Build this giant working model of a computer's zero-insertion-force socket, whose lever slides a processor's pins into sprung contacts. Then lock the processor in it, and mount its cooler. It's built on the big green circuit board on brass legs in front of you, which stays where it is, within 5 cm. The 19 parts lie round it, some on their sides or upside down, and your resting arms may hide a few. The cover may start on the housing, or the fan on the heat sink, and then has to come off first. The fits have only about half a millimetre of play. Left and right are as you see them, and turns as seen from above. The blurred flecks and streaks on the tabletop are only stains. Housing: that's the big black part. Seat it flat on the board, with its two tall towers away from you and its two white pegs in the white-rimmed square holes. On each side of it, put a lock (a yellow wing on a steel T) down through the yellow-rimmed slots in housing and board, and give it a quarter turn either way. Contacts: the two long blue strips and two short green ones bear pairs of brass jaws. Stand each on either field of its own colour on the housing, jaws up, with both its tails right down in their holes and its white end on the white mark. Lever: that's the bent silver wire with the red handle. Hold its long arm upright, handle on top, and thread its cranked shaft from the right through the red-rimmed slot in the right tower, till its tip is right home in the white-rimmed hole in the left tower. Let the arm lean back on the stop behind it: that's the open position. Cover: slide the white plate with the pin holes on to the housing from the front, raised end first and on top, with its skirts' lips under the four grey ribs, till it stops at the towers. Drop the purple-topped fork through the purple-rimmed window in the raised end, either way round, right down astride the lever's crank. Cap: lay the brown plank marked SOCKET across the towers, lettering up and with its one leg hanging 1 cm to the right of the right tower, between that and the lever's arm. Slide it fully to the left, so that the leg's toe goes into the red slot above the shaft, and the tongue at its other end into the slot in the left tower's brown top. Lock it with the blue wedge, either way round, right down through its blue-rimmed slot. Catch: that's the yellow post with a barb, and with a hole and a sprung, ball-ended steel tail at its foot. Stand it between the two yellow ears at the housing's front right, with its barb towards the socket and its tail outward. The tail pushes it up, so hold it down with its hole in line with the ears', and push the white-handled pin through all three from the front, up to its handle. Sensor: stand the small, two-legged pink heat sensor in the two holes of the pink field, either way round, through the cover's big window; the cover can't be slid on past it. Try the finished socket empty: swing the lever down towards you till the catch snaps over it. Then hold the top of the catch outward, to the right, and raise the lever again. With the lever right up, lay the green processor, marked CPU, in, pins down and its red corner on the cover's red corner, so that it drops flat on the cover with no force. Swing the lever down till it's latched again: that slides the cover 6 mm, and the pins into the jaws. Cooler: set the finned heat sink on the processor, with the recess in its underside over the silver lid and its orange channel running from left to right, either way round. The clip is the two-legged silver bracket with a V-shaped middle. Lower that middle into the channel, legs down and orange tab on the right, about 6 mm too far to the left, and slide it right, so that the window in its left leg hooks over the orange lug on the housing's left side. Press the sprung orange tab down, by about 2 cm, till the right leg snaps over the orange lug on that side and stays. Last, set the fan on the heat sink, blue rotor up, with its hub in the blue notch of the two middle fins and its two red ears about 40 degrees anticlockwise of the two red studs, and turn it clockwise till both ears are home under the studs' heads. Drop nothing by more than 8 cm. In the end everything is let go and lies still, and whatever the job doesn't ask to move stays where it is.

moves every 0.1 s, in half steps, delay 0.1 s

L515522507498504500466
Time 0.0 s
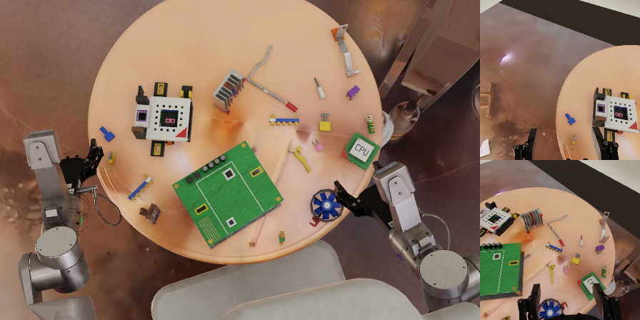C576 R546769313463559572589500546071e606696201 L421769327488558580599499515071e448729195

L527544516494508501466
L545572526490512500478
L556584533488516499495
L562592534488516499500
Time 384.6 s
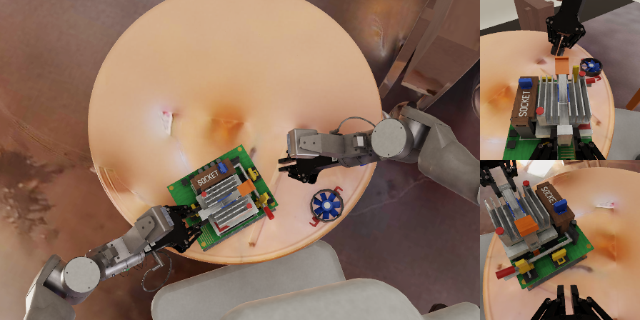C576 R515800323429570497496500600009e612707281 L479794299576548545551499414019e407712208

L502506500500500498490
L502504500501500496490
L504502501
L503500503
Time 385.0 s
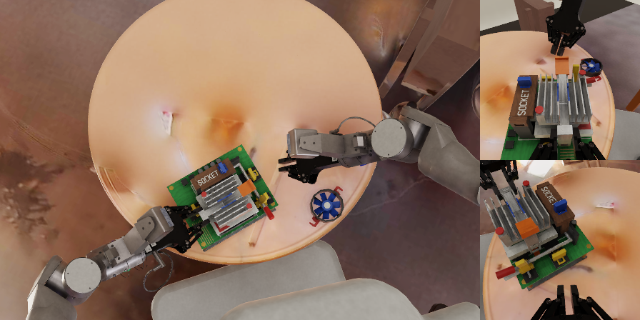C576 R515800323429570497496500600009e612707281 L479795299576547545551499414019e408713208

L505498503
L505498503498500502490
L505498503497500503490
L505496503497500505490
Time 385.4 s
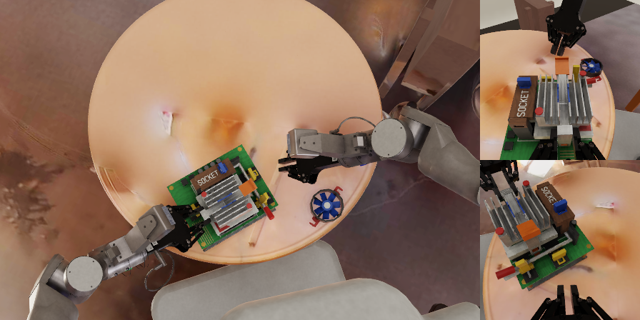C576 R515800323429570497496500600009e612707281 L480795299576547544551498414019e409713209

L504498501
L500498500
hold
hold
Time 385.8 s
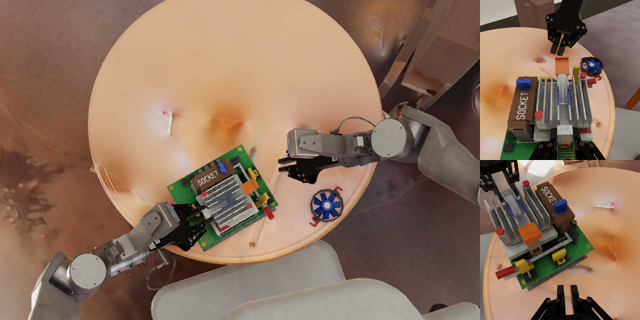C576 R515800323429570497496500600009e612707281 L481795300575549544552498414019e408713209

L500498500500500500514
L500498500500500500507
L500498500500500500505
hold
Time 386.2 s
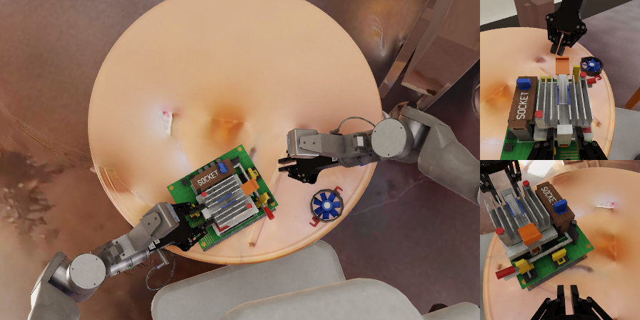C576 R515800323429570497496500600009e612707281 L480795299575549544551498414026e408713209

hold
hold
R495474497500500500491 L497496497
R491448494500500498491 L491494494
R482414490500498498500 L486492491
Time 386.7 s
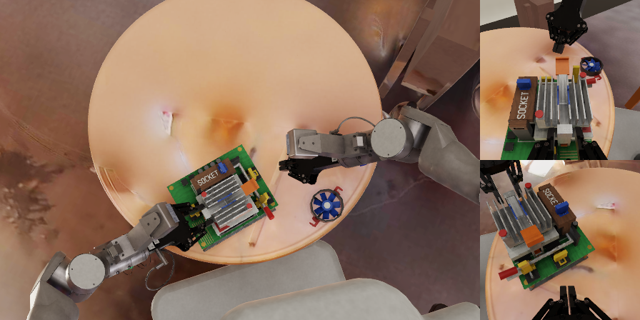C576 R514797322430571497496501600001e613706281 L480795299575550544551498414026e408712208

R478396487 L484488490
R451418471501494496500 L482486490
R431452452500490492500 L478484487
R422474446499488496500 L468512489496504509500
